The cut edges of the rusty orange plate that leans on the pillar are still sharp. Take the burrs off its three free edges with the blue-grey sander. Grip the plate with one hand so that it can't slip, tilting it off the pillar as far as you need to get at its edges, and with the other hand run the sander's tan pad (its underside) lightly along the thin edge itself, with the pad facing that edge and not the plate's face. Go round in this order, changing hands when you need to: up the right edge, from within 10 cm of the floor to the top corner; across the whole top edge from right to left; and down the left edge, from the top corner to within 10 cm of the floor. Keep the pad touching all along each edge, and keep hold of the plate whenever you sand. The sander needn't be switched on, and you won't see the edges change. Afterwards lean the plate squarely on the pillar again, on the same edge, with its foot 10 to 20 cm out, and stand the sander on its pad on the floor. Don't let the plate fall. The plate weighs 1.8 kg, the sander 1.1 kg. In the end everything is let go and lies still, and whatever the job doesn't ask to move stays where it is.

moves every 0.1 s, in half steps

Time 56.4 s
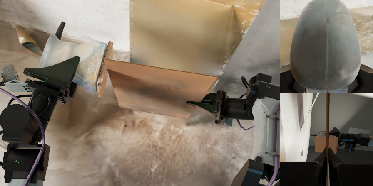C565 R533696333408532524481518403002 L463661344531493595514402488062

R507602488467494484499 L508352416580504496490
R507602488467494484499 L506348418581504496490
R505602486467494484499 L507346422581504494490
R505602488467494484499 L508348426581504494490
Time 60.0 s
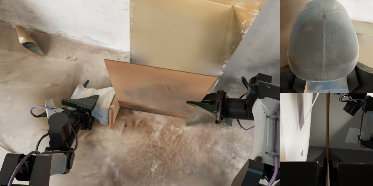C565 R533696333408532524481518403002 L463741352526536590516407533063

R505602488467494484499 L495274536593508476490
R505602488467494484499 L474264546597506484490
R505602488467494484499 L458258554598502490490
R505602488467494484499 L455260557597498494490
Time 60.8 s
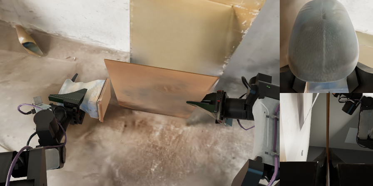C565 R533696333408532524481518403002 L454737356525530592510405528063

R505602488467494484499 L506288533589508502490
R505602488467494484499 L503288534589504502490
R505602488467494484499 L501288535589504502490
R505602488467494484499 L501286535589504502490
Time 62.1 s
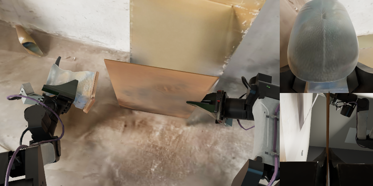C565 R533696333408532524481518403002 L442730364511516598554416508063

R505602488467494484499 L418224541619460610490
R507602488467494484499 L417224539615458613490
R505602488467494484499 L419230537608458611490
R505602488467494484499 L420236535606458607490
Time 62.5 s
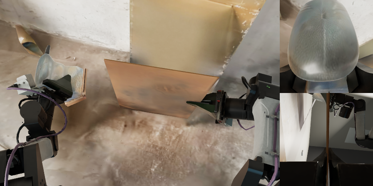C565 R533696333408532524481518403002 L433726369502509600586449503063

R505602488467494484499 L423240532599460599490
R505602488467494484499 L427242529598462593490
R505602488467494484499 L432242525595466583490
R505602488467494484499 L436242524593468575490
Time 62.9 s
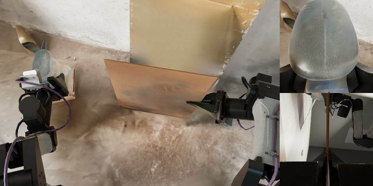C565 R533696333408532524481518403002 L426728372495508600598483506063

R505602488467494484499 L446240522594472563490
R505602488467494484499 L452240520595476557490
R505602488467494484499 L461238516596480544490
R505602488467494484499 L467238515596484536490
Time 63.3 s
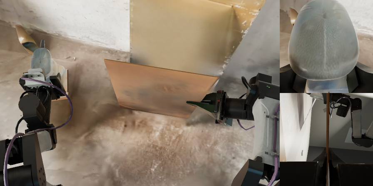C565 R533696333408532524481518403002 L422728374492509599600499508063

R505602488467494484499 L470234512598486529490
R505602488467494484499 L472234513598488527490
R507602488467494484499 L474234513597488525490
R505602488467494484499 L474234513599488525490
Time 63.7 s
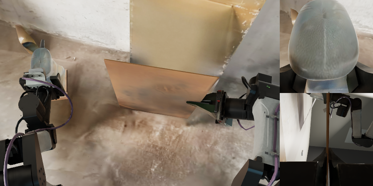C565 R533696333408532524481518403002 L422728374492509599600501508063

R505602488467494484499 L474234511599488523490
R505602488467494484499 L474234513599488523490
R505602488467494484499 L474234513599488523490
R505602488467494484499 L474234511599488523490
R505602488467494484499 L475268508592488522490
R505602488467494484499 L474304504586488522490
R505602488467494484499 L475350506573488519490
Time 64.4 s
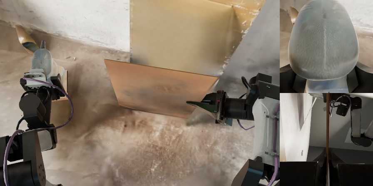C565 R533696333408532524481518403002 L422731374492510599600500508063

R505602488467494484499 L475386506562490517490
R505602488467494484499 L475390508558490516490
R505602488467494484499 L471384518560488516490
R507602488467494484499 L472412513546488511490
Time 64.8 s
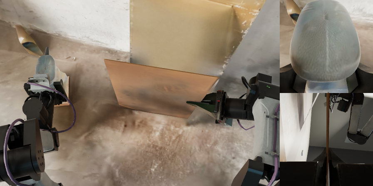C565 R533696333408532524481518403002 L422738373493511599600502507063

R505602488467494484499 L473442507535488510490
R505602488467494484499 L475472500522488507490
R505602488467494484499 L476500496511488503490
R505602488467494484499 L478516495500488500505
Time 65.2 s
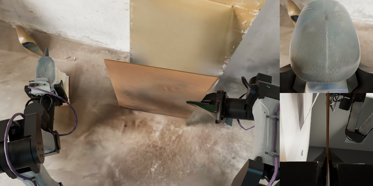C565 R533696333408532524481518403002 L422739372493507599600502507063

R505602488467494484499 L482532494491490496500
R505602488467494484499 L483528496489490497514
R505602488467494484499 L483528496489490497500
R505602488467494484499 L481524497491488498500
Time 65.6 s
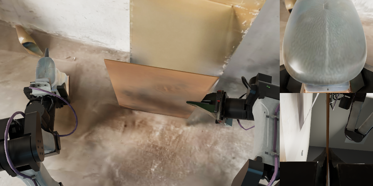C565 R533696333408532524481518403002 L422743371493512599600502507075

R505602488467494484499 L480504501500488500491
R505602488467494484499 L480494503504488501491
R505602488467494484499 L480492503504490501494
R505602488467494484499 L480492503504490501500
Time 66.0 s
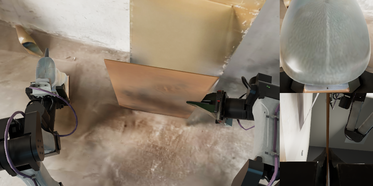C565 R533696333408532524481518403002 L423743371493513599600501507067

R505602488467494484499 L480492503504490501500
R505602488467494484499 L478492503504488501500
R505602488467494484499 L478492503504488501520
R505602488467494484499 L478492503504488501520
R505602488467494484499 L480492503504490501513
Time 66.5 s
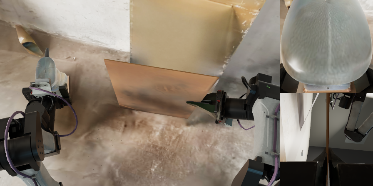C565 R533696333408532524481518403002 L422743371492513599600501508086

R505602488467494484499 L480492503504490501500
R505602488467494484499 L482492502504492501500
R505602488467494484499 L482492502504492501500
R505602488467494484499 L485482483502492501500
R505602488467494484499 L488472462500492502500
R505602488467494484499 L492460434500494502500
R505602488467494484499 L498446418
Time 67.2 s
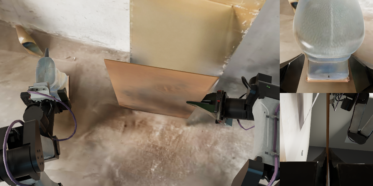C565 R533696333408532524481518403002 L422741365491515598600501510086

R505602488467494484499 L501442415505498497500
R505602488467494484499 L505452414504500491500
R505602488467494484499 L515472414495506481500
R505602488467494484499 L529488412488510470500
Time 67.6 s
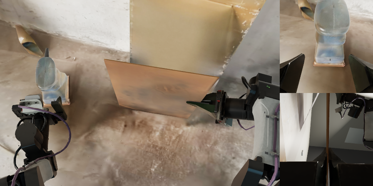C565 R533696333408532524481518403002 L422731352490511599599497511086

R505602488467494484499 L543472442483520459500
R505602488467494484499 L554460468477526448500
R505602488467494484499 L569462489461534434494
R505602488467494484499 L581458494451536422494
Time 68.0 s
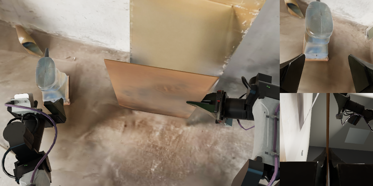C565 R533696333408532524481518403002 L428722348505520598597476500083

R505602488467494484499 L588468488439536412492
R505602488467494484499 L590480481427534407500
R505602488467494484499 L588480474423530406494
R505602488467494484499 L588472465423526408500
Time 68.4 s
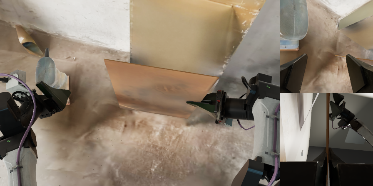C565 R533696333408532524481518403002 L439716349532541585579439500075

R505602488467494484499 L588466457422522412494
R505602488467494484499 L588452457423518414500
R505602488467494484499 L584452458419514417495
R507602488467494484499 L583452454416512420500
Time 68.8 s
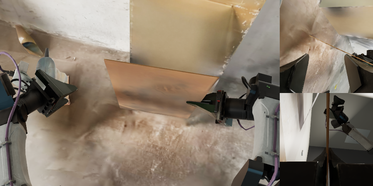C565 R533696333408532524481518403002 L449710346556552564551417522069

R505602488467494484499 L579448455413510423495
R505602488467494484499 L574440459410506428500
R505602488467494484499 L573436463406506431500
R505602488467494484499 L572430465403504434500
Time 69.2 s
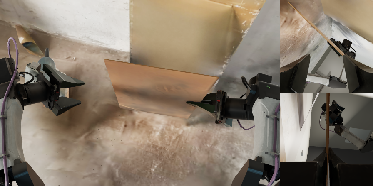C565 R533696333408532524481518403002 L458703344575553540526421555065

R505602488467494484499 L571430472399504437500
R505602488467494484499 L572428474396502440500
R505602488467494484499 L573434479398504447500
R505602488467494484499 L572440484401504451500
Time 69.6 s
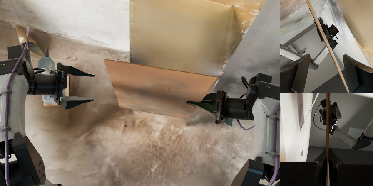C565 R533696333408532524481518403002 L468696344587546515513448584065

R505602488467494484499 L573452486409506459500
R505602488467494484499 L569464487417506465500
R505602488467494484499 L576484483436514483500
R505602488467494484499 L580498480452522498500
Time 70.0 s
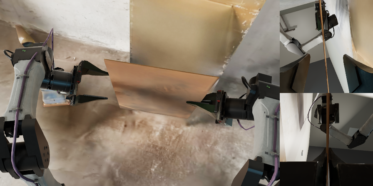C565 R533696333408532524481518403002 L480694343592538494516476596065

R505602488467494484499 L574504475471518499500
R505602488467494484499 L562510474482510501500
R505602488467494484499 L540504480487502499490
R505602488467494484499 L528492487495498497490
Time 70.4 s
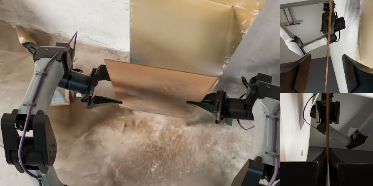C565 R533696333408532524481518403002 L489698341591538483523486596058

R505602488467494484499 L516476490501496498460
R505602488467494484499 L508472490501496496460
R505602488467494484499 L505474486501498496460
R505602488467494484499 L505478486499498496480
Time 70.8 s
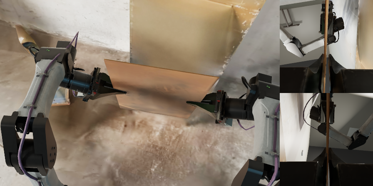C565 R533696333408532524481518403002 L490698341591538485522485596005

R507602488467494484499 L505478486499498496493
R505602486469492483499 L505478486
R507602486469492483499 L505478486
R507602486469492483499 L505478486
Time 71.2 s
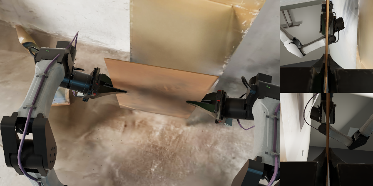C565 R533696334408532524481518403002 L490698341591539486522484596002

R507602486469492483499 L499514488496500509498
R505602486469492483499 L492548492496502524498
R505602486469492483499 L484576494494504534498
R507602486469492483499 L478602493493506545498
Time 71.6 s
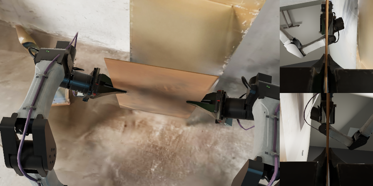C565 R533696334408532524481518403002 L490698341591539486522483596002

R507602486469492483499 L478598493493506545498
R505602486469492483499 L478596493492506543498
R507602486469492483499 L478596493492506543498
R507602486469492483499 L478596495492506543498
R507602486469492483499 L478596493492506543498
R505602486469492483499 L478596493492506543498
R505602486469492483499 L478596493492506543498
R507602486469492483499 L478596493492506543498
R500508494482500511499 L490518501491500504498
R492414502493508539499 L501438506487492464498
R490384492498510550499 L503408503487492456498
R490356484502512557499 L502378501487492448498
R485360465504512557499 L499386502494496450499
R478364444508512556499 L496394501502498452499
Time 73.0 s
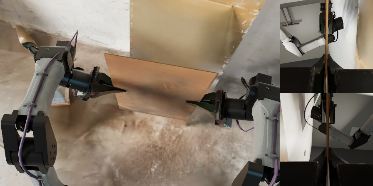C565 R532695332408532525479514403002 L489697341591537484523486596002

R470372429514510554499 L493400496507494453499
R468378423517508551499 L490402494509488452499
R473400443511506545499 L492420502504486458499
R477424456503502538499 L491440504499486465499
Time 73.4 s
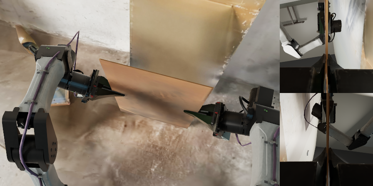C565 R530695326411532533471516406002 L489697338591535480527483595002

R481448472498500532499 L491458506494488475498
R484474479492500525499 L491480506492492484498
R488496485486500518499 L489496507489494490498
R489514488481500513499 L489512507489496497498
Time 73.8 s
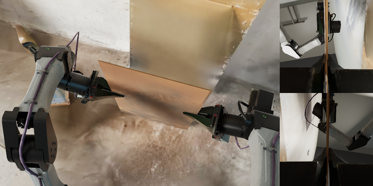C565 R530695325412532534470517406002 L488697338592535480528482594002

R491526490478502510499 L487522507487498499498
R493538489474502504499 L485532506488498503498
R493538489473502507499 L485530508488498503498
R494536491473502507499 L485530508488498503498
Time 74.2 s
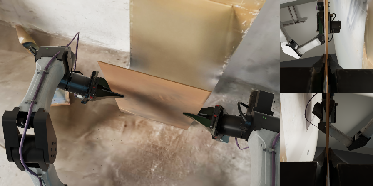C565 R530695325412531535469517406002 L488697338592535480528481594002

R492536492473502507499 L485530508488498503498
R492536492473502507499 L485530508488498503498
R494536491473502507499 L485530508488498503498
R492536492473500507499 L485530508488498503498
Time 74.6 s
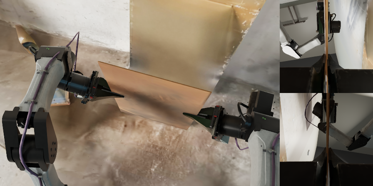C565 R530695325412531535469517406002 L488697338592535480528481594002

R492536492473500507499 L485530508488498503498
R494536493473500507499 L485530508488498503498
R505536503468502504499 L493522514484496502498
R516538513466502503499 L501514520482496502498
R518536524460502504499 L506514532476494504498
R516534529456502505499 L508514541475494506498
R515534535452502508499 L510516549471494509498
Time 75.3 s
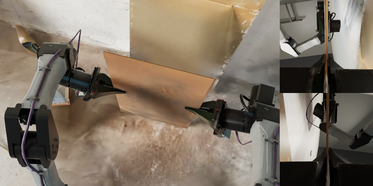C565 R532695330411532533469511406002 L490697341592534479526488596002

R514532540449500509499 L512518555470492512498
R514532546445498510498 L512524563469490514498
R514532546445498512498 L513528567471488516498
R514538548447504511498 L515532568471488518498
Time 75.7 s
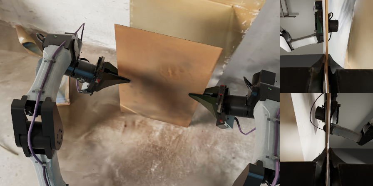C565 R535695340410533528469497405002 L493696350591535479522502598003

R514542548449508509498 L515534566471488518497
R514544548451514508498 L515538566474488519497
R512546548452518508498 L515540568474486519496
R510546541452514508497 L514540563478488518496
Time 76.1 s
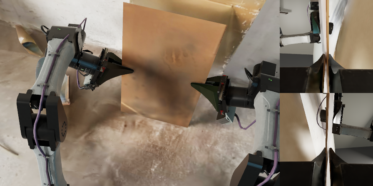C565 R537696348411534530463484408005 L495697359591537480516515598005

R509546535451510510496 L513540559478488518495
R509544527457506509496 L510538549481490515495
R506540515463504509495 L507536537487492514494
R503526505470504512495 L505520530491494506494
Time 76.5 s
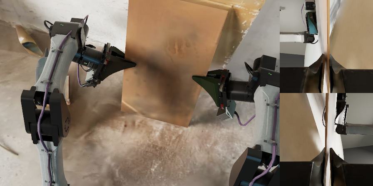C565 R539697353411535530461476411006 L497699364590538481510524597007

R505510503475504517495 L505506528496494499493
R502510500477502516540 L504504524498496499539
R499510496479502516540 L503504520500496498539
R498510492479502516531 L502504516500498498530
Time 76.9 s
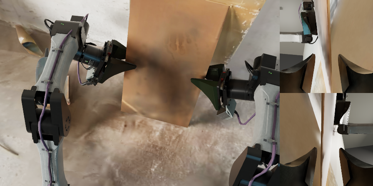C565 R539697355411535530460474412044 L497699366591539483509524597045

R498512492479500516500 L502506510
R498512492481500515500 L502506508
R498512492483500515500 L502506508
R498512492483500515500 L502506508
R508500490488500511500 L492504510498496499500
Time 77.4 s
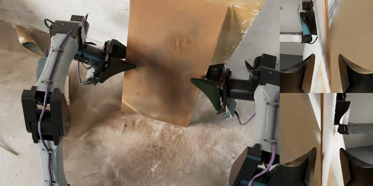C565 R539697355411535530460473413045 L497698366591539483508523597045

R516486490494500510500 L482500511500494500500
R538480486494504508500 L466494519502490501500
R553484482491510506500 L450486523505486503500
R573492478489516507500 L430476532507480504500
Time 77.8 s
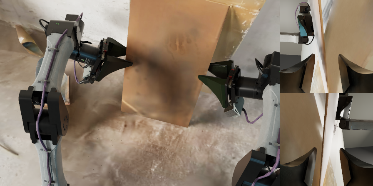C565 R545692354413536535456478413045 L493699369591539487504523597045

R582492473489520505500 L419466537510476506500
R576476464493520504500 L420450524514476505500
R565460455497518503500 L424438509516478504500
R534442446501512504500 L445426487517484504500
